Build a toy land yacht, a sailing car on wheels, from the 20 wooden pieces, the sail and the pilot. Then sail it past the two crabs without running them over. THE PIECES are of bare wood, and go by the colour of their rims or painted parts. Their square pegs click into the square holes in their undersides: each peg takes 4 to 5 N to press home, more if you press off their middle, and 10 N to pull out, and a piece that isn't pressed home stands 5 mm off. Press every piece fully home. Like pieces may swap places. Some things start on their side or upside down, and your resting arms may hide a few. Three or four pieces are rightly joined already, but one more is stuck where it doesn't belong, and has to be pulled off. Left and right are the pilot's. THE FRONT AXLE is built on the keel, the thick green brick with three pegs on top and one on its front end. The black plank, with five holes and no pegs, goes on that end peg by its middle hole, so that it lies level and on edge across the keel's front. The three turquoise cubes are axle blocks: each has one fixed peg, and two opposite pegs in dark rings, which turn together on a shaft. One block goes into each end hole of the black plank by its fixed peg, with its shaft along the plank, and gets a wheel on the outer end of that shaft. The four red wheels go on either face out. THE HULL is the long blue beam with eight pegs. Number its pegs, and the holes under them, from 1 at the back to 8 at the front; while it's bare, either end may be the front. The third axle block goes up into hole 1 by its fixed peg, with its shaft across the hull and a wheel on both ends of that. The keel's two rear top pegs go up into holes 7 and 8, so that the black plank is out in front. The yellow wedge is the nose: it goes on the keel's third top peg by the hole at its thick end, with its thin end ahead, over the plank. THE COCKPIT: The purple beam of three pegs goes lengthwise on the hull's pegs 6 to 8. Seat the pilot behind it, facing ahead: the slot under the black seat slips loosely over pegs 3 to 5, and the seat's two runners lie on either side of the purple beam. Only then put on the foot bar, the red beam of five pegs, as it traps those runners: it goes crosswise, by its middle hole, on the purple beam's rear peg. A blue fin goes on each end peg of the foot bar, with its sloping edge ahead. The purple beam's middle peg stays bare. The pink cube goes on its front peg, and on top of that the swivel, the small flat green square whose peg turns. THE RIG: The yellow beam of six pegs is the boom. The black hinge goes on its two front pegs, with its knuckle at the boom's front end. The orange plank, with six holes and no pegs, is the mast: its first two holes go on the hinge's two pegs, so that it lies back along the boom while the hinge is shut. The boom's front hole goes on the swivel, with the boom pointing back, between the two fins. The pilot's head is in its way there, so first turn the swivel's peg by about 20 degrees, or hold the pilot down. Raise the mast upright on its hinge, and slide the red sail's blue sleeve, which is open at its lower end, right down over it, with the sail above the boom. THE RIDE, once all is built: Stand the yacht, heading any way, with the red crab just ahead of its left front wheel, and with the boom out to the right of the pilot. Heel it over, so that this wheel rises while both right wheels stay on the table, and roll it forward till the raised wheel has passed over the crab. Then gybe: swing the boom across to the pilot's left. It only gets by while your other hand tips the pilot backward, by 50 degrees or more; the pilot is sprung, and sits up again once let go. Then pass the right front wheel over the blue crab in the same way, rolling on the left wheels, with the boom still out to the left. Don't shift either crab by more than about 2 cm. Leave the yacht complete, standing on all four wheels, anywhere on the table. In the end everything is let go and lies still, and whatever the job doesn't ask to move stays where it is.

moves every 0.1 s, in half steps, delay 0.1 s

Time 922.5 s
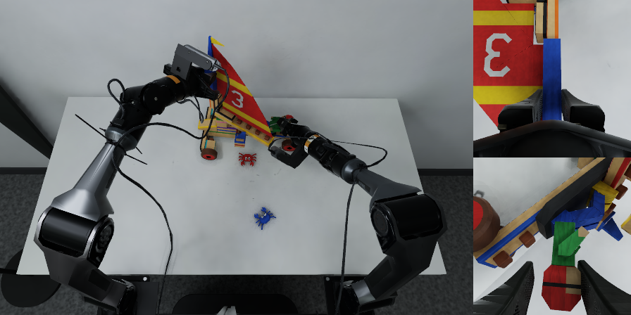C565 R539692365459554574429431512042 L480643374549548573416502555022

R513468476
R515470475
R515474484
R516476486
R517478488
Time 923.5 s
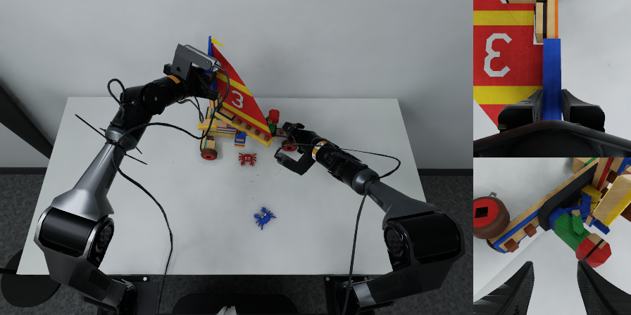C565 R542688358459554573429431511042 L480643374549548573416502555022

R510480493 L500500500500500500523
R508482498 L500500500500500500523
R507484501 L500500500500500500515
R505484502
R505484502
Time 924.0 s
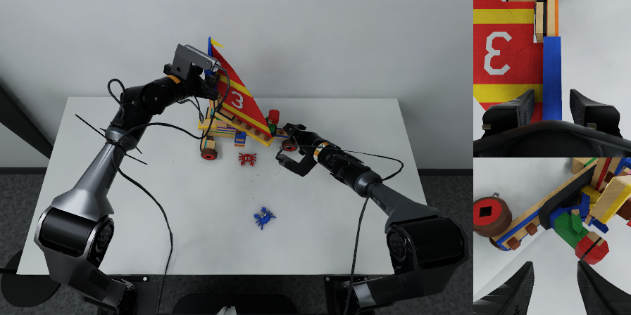C565 R542687357459554573429431511042 L481643374549548573416502555043

R505484502
R505484502
R505484502
R503486501
R503488501
R505490502
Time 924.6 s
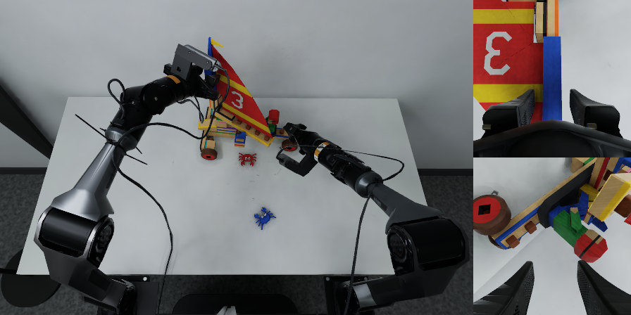C565 R543686357459554574429431511042 L481643374549548573416502555043

R503490501
R503490501
R503490501
R503490501
R503490501
R503490501
R503492501
R503494501
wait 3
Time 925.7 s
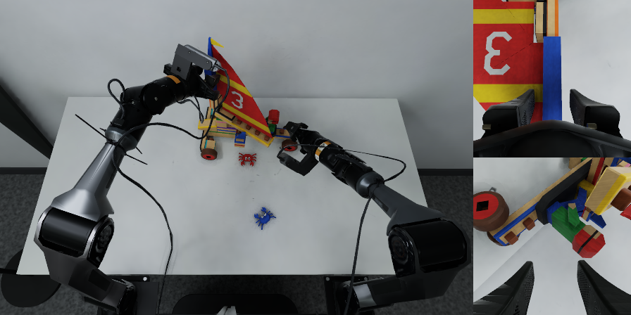C565 R543685357459553574429430511042 L481643374549548573416502555043

hold
R499492478498500492500 L482486480500498500500
R500486456500502485500 L466470459
R498488457498502486500 L467472458
R492496449497500479500 L446486472502490505500
R489502441495500474500 L428506487502482508500
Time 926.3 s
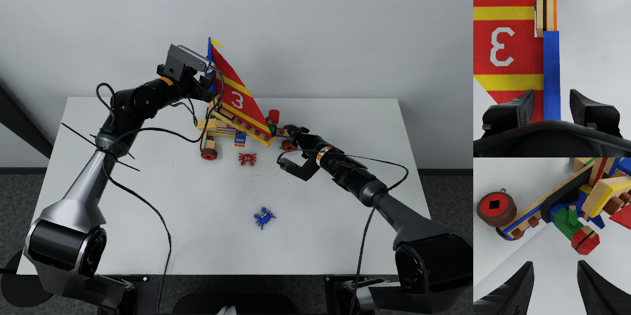C565 R544682351464556575425435512042 L477638369548547574416501554043

R490504439494500472500 L421516494501478511500
R485506443493498470500 L413518507505476511500
R480508446493494470500 L411522517508474512500
R475510445493492470500 L407526523508472514500
R461510452493490470527 L406526521511472515500
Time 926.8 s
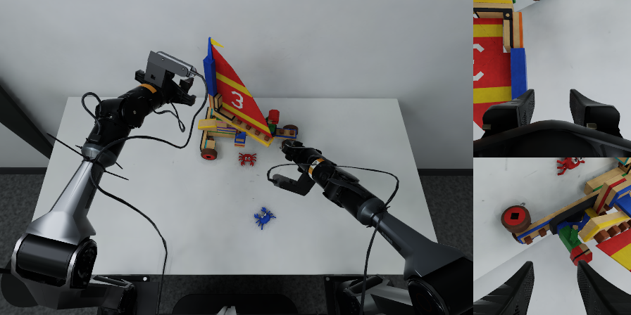C565 R541682340474564572414451513042 L463642370534548581410493542043

R449508460493486470527 L405524517512474517500
R440504466493486470514 L406520515515476518500
R438500465495484469500 L405518508516478517500
R435504459493484470500 L403518505517480519500
R439508458493484470500 L406518501517480519500
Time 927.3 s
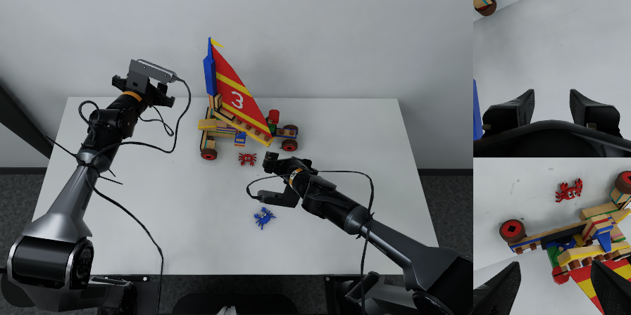C565 R531681331481571567405469506069 L445647373514544589406479526043

R429508471492486468500 L412520494520486520500
R421508486494490468500 L416524485521492521500
R431508494495492474500 L434518486519496518500
R432514505494496477500 L452520478517504512500
R428520515495500478500 L466526469515510513500
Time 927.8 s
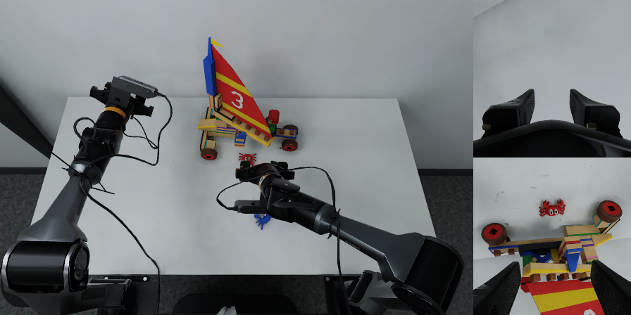C565 R516681327489576564401486499069 L429653372502534594408464515043

R438520517495500480500 L477526469511512510500
R433526513495500480500 L492536459507518506500
R427532509495500478500 L504544450504522500500
R436530505494500481500 L512540453502522499500
R442530507493500485500 L522544448498524496500
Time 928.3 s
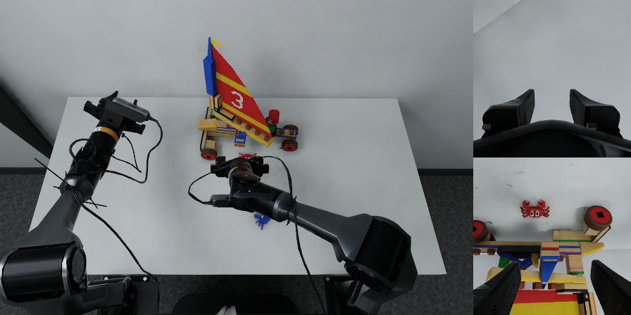C565 R502684331499578563400497501069 L425660365510528595412457522043

R446528512495502489500 L527546444495526494500
R444530517498502490500 L532552435494528492500
R443530528498504492500 L538554430491528489500
R444530541498506496500 L542550428487528486500
R456526538 L534540440488522488500
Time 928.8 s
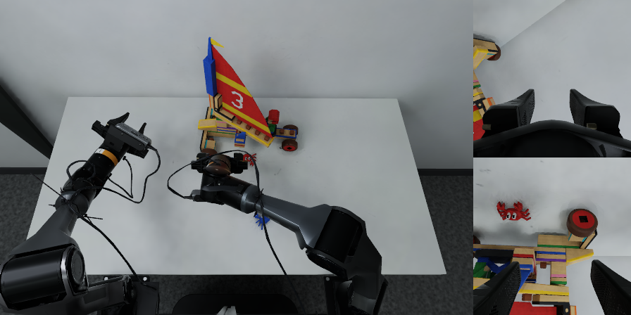C565 R490688336504579562400502505069 L431670354529530591416462539043

R458532543498506501500 L533536441488520488500
R460536551500508500500 L531534442488518488500
R471532542500508500500 L523526454491512489500
R477534537499506498500 L514516472494506492500
R482534532497506499500 L504508485
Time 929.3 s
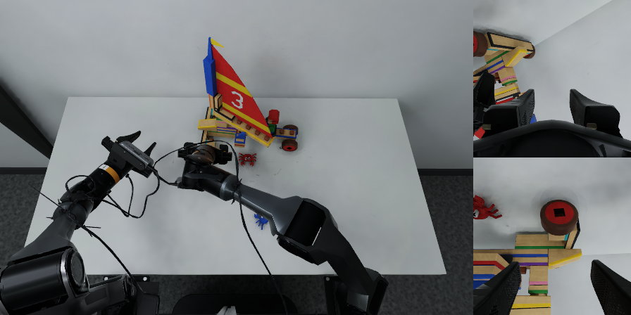C565 R481693346506578563401499510069 L437676344543533584420471552043

R482534532498504501500 L500504491
R489528520 L498506492
R496526515 L498506492
R497526512 L498506492
R496526515 L498504492
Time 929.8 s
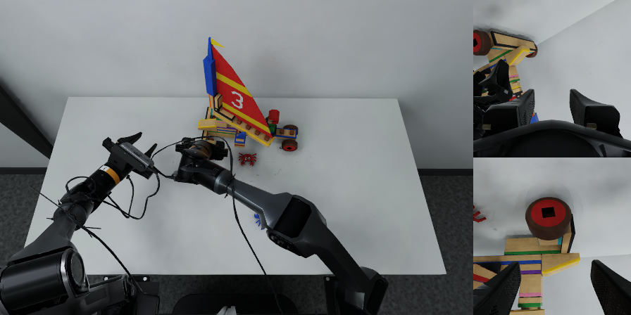C565 R479697351507578562401497514069 L437676344544533584420472553043

R495526513 L497504493
R497526512498500496500 L498504495
R496524511 L499504494
R496524511 L500504496
R495522509 L500504496
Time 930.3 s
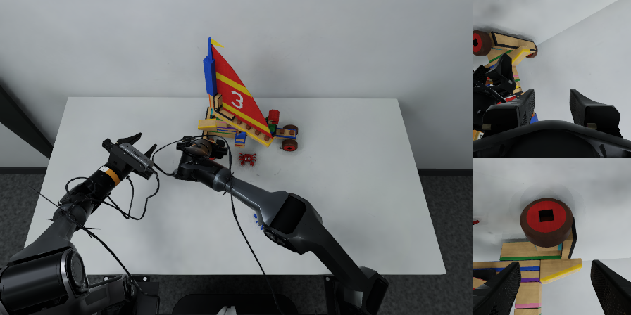C565 R479700354507578562401498515069 L437676344544533584420472553043

R498516505 L500502496
R496512502 L500502496
R496510500 L500502496
R496510500 L500502496
R497510499 L498502496
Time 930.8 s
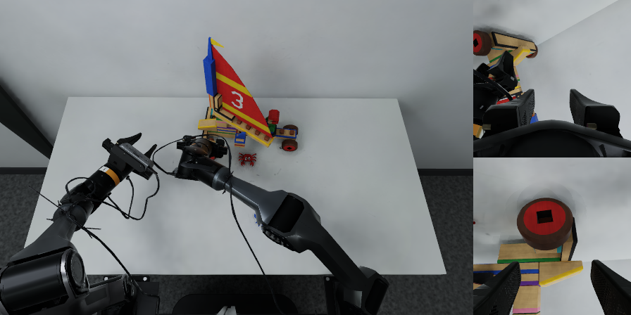C565 R479701355508578562401498515069 L437676344544533584420472553043

R497510499 L500504496
R497510499 L498504496
R497508499
R499506498
R499506498
R499506498
R499506498
R499506498
R499506498
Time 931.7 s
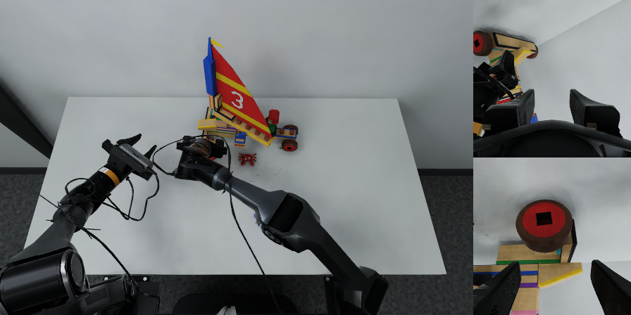C565 R479702355508578562401498515069 L437677343543533584419473553043

R499506498
R500506500
R500504500
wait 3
R502516510
R506526517
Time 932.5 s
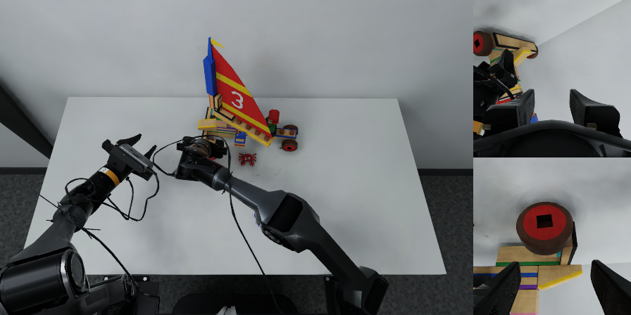C565 R479703355508578562401499514069 L437677343543533584419473553043

R506524517
R502520519
R497516517
R494512516
R494510516
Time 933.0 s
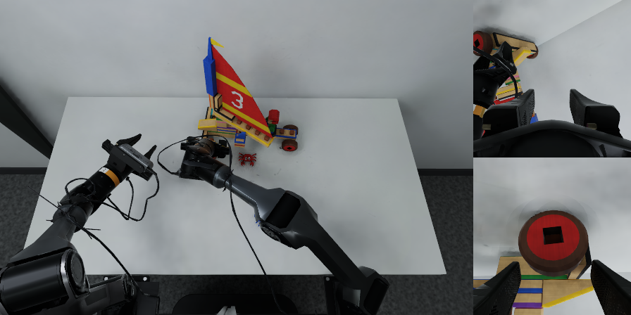C565 R481708357510579561401501516069 L437677343543533584419473553043

R494508516
R494508516
R495506513
R494506511
R493502510
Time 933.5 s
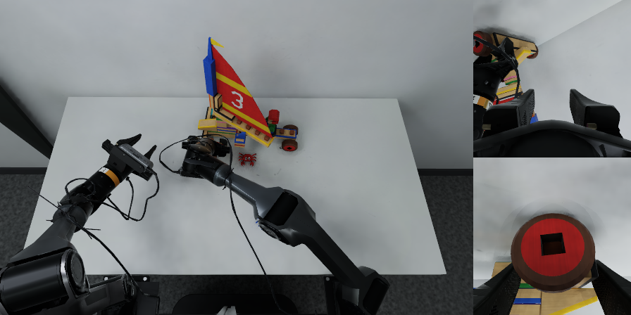C565 R481711360510579561401501515069 L437677343543534584419473553043

R493498508
R493496503
R493496503
R493496503
R493496503
R495496502503498501464
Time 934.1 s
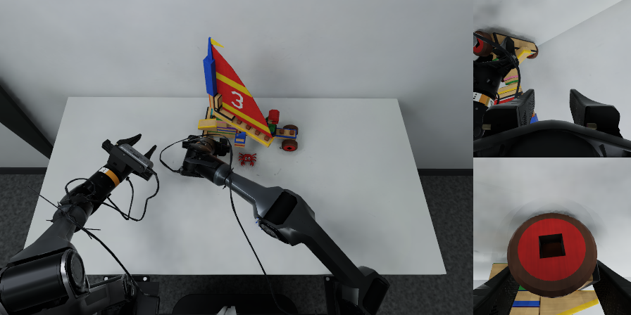C565 R481711361510579561401501515069 L437677343543534584419473553043

R494496501503500501464
R496498502501500502479
R496496502501500502487
R496496502503500501487
R498496501503500501487
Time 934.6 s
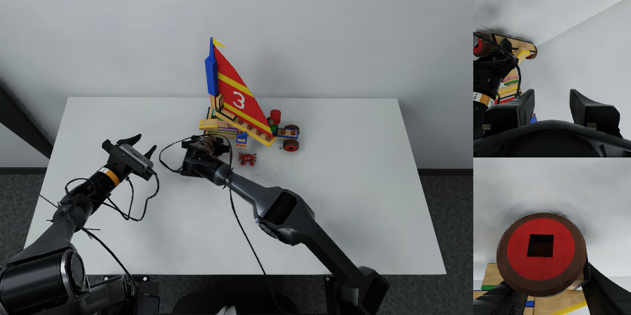C565 R481711361509579561401500515047 L437677343543534584419473553043

R498498501
R496498502
R496496502
hold
R498498501
R498498501
R498498501
R496498502
hold
R498498501
R498498501
R496498502
R498498501
hold
R496498502
hold
hold
R498496501
R498498501
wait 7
R494474507505498506490
R491448513509498511490
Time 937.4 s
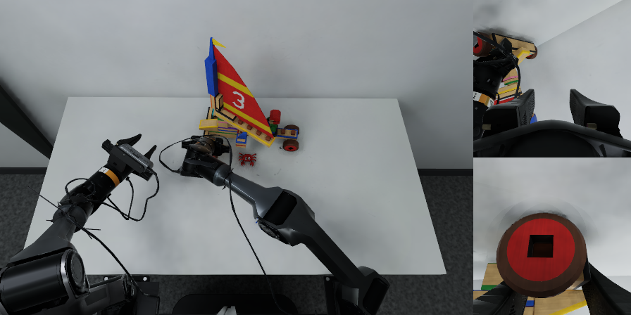C565 R481711361509578562401500515047 L437677343543534584419473553043

R489432514512496517490
R487414515513496523490
R490410511513494525490
R494408507513494525490
R502418499512490521490
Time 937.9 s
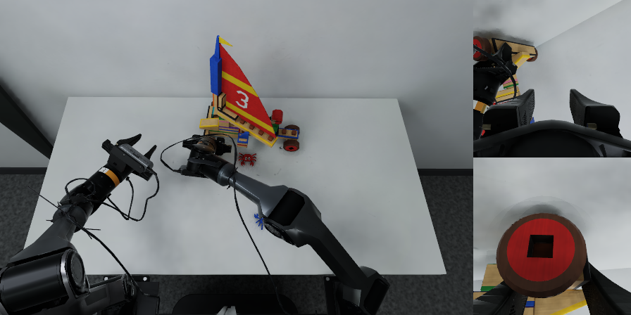C565 R481708360504578562401494514047 L437677343543534584419473553043

R507428490510488517490
R510436484509484516490
R511438482509482516490
R509440476508480518490
R508440470508478518490
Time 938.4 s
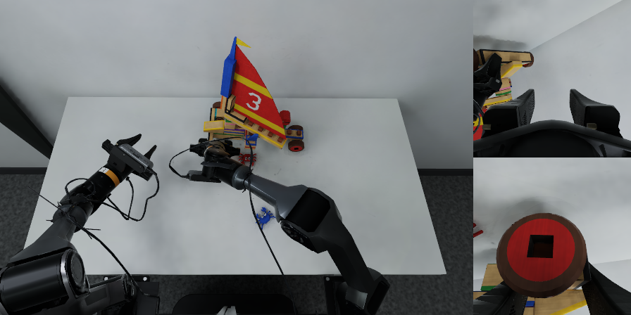C565 R486705354494578562401488505047 L437677343543534584419473553043

R508442464507474516490
R508444459507472516490
R509450452508468514490
R509454448508466512490
R509460439507462510490
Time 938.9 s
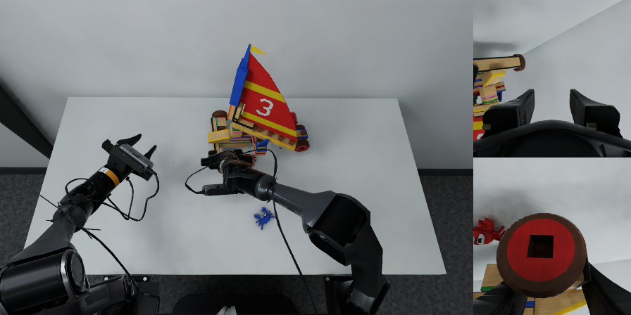C565 R493702344480578559402484488047 L437677343543534584419473553043

R507464433507460510490
R498464457507472510490
R490466454507472510490
R486468445505470511490
R472476444506472508490
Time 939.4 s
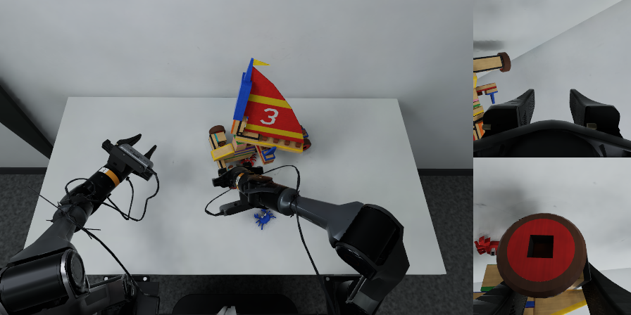C565 R498702332468579553407484468047 L437677343543534584419473553043

R459482453507478506490
R441486463508488503490
R434488471508492503490
R435494479509496500490
R437496487508500498490
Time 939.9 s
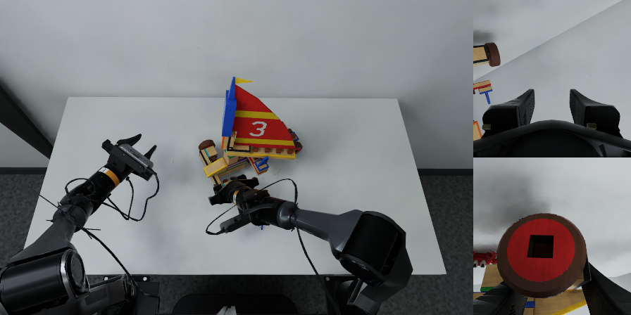C565 R494705322465579551410488457047 L437677343543534584419473553043

R438496489508502498490
R438496489508502498490
R452488496507502501490
R467494500506502499490
R477498504506504499490
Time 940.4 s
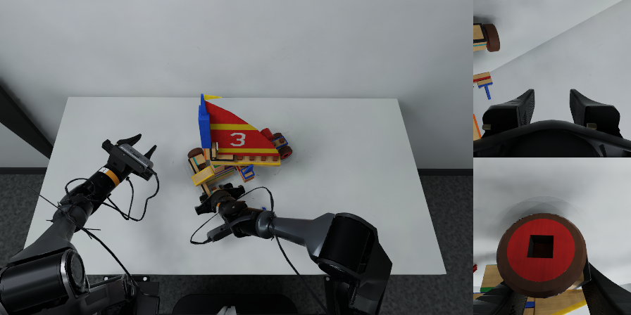C565 R486710318470579553410495456047 L437677343543533584419473553043

R483500506505504498490
R485498505504504500490
R491502504504504498490
R493506503
R496510502501502497490
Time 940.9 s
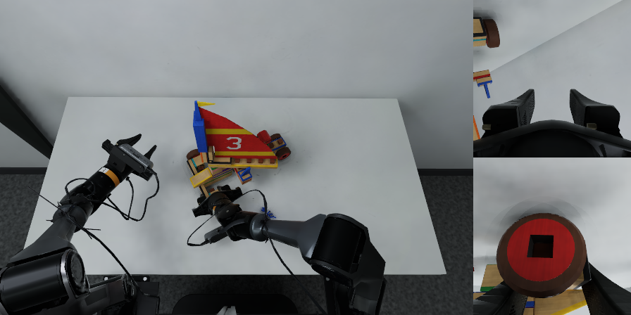C565 R484711318472579555410498457047 L437677343543533584419473553043

R498514501500502496490
R501516502499502494490
R499516503
R499514503
R500514500500502496523
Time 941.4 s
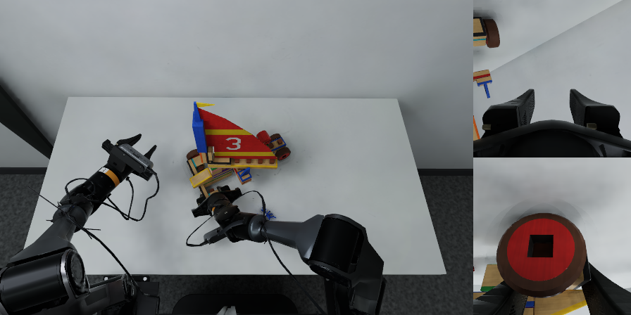C565 R484712317473579555409499458047 L437677343543533584419473553043

R500514500500500496523
R501512502498502496515
R499504503
R499502503
R497502503
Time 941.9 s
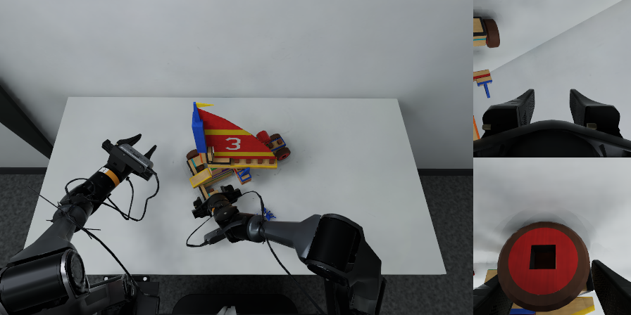C565 R484713317474579555409500458069 L437677343543533584419473553043

R497502503
R497502503
R497500503
R497500503
R496500502
R496500502
R497500503
R497502503
R497500503
R497500503
R497500503
R497500503
R497500503
R497500503
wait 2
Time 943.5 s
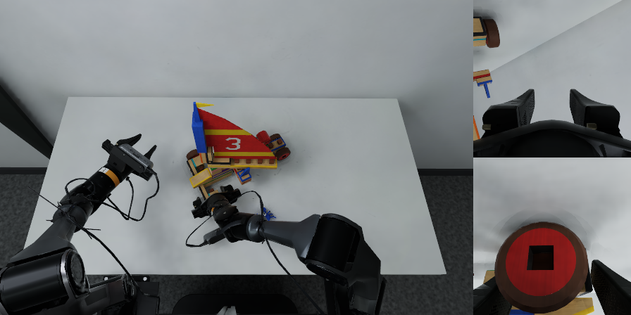C565 R484713317474580555409499458069 L437677343543533584419473553043

hold
hold
hold
hold
hold
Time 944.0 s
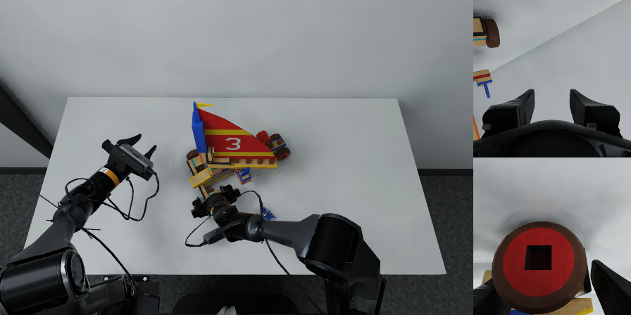C565 R484713317474580555409499458069 L437677343543533584419473553043

hold
R509476487 L518514496496508500500
R515450471502500499500 L534528493491516500500
R517446470 L536530492490516498500
R523436468503502501500 L545536488488520497500
R529430467503504503500 L552538485485522496500
R534422465502506504500 L560544482482526495500
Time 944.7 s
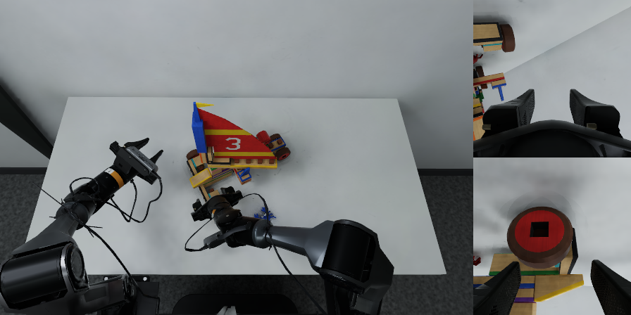C565 R485705313474579555409499458069 L442681341550537578424476561043

R528442474 L544532486487518495500
R532442488501510506500 L542530485489518494500
R537434499501514513500 L546532481487520495500
R541420503501520517500 L555538475484524494500
R532438503500516513500 L542530481487520495500
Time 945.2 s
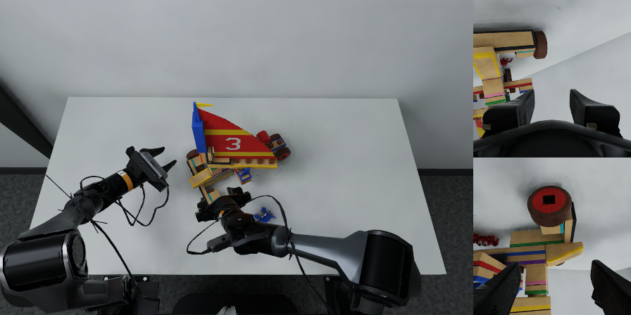C565 R490691310472577558407494463069 L451688338561543566433484572043

R538440502499516516500 L541528479487520495500
R543436502499518518500 L544530476487520495500
R551424505499522522500 L549536469484524494500
R542444505499518516500 L539528475487518495500
R547446503499520516500 L538526476488518497500
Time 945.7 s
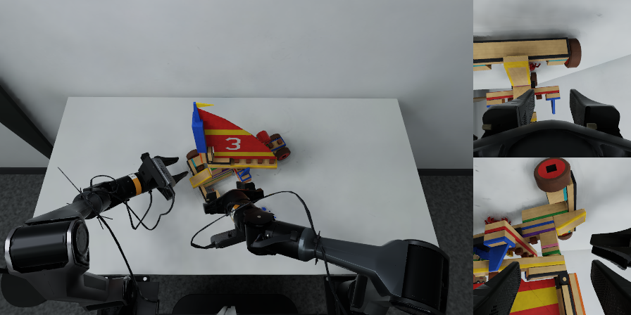C565 R496678310469573561405483473069 L459694333571546553443493582043

R553442500498522519500 L539526475488518497500
R561432499497524523500 L543530474487520495500
R548450500498518519500 L533524481489514496500
R551452496496518520500 L533524491492510497500
R557450494495520522500 L537526503495508498500
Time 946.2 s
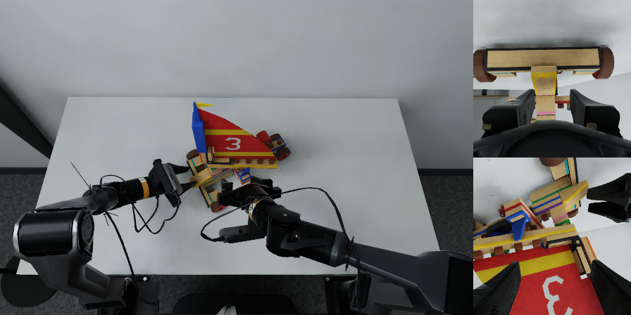C565 R504666309468570564406471485069 L466699328577548542452500588043

R566440490494524525500 L541530508495506498500
R549456493496518520500 L529520511
R552460489496518520500 L516512510
R560456486495518522500 L504508509
R571448483493520527500 L502508508
